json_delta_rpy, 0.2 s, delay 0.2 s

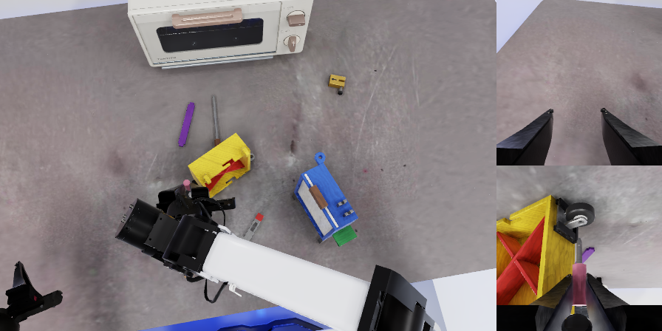R 369 97 93, 71 -1 -70, 2 100 0, 11. L 237 362 192, 85 22 -48, 25 -97 0, 40. Camera 153 10 764, 34 -4 -94, -14 -99 0

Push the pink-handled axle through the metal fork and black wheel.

{"right": {"position": {"x": 0.5, "y": 0.3, "z": 0.6}, "grip": 0.00}, "left": {"position": {"x": 0.0, "y": 0.3, "z": -0.2}}}
